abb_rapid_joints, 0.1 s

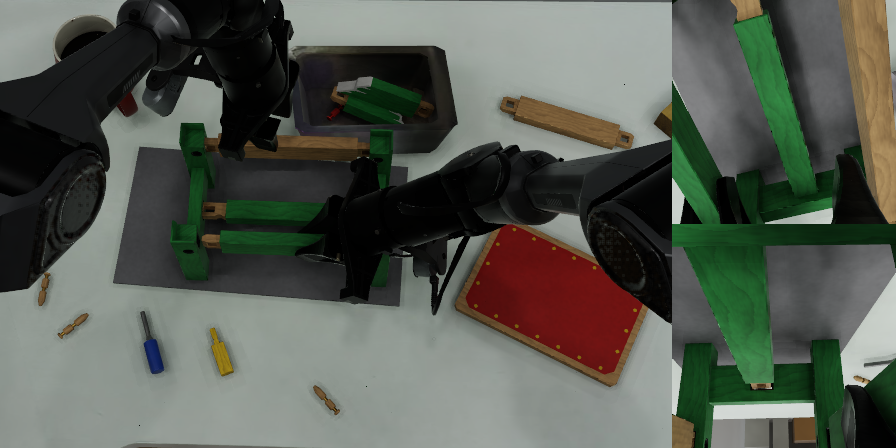R joints 31 142 -76 89 33 45, 333 56 87, 5 68 -73, -100 6 -1, 14. L joints -21 139 -108 -7 61 -92, 437 98 150, 1 -13 -99, 96 -29 5, 33. Camera -23 23 955, 40 1 -92, 2 -100 0
T_ROB_R: MoveAbsJ [30.5,142.2,-76.0,88.6,32.8,45.2], vmax, fine, tool0;
T_ROB_R: g_MoveTo 14.4;
T_ROB_L: MoveAbsJ [-21.3,139.5,-108.3,-7.0,60.9,-92.3], vmax, fine, tool0;
T_ROB_L: g_MoveTo 33.2;

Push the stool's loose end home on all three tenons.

T_ROB_R: MoveAbsJ [30.5,142.6,-76.0,88.0,32.4,46.4], vmax, fine, tool0;
T_ROB_R: g_MoveTo 0.0;
T_ROB_L: MoveAbsJ [-21.2,135.7,-102.3,-3.3,58.2,-81.1], vmax, fine, tool0;
T_ROB_L: g_MoveTo 34.5;
